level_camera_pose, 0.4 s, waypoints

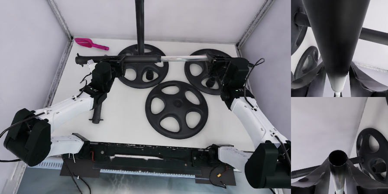R 291 572 496, 2 26 96, 6 96 -26, 24. L -102 597 505, 16 22 96, -6 -97 23, 37. Camera 825, 0 89 46, 100 0 0
R573643374502526596506596474024 L474649376516522596494403523037

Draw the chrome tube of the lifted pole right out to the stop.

R583644372506528596506596471000 L468652376510524597495403524000
